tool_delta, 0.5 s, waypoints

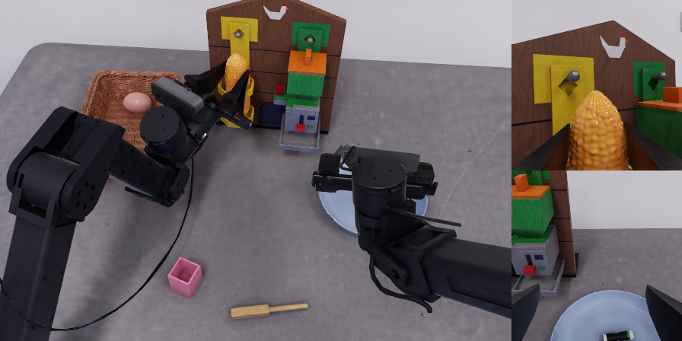R 177 568 506, 11 25 96, 99 2 -12, 84. L -34 549 684, 57 -35 75, 80 0 -60, 41. Camera 743, 0 77 64, 100 0 0

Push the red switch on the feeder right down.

R500500500500500500501 L500500500500500500531
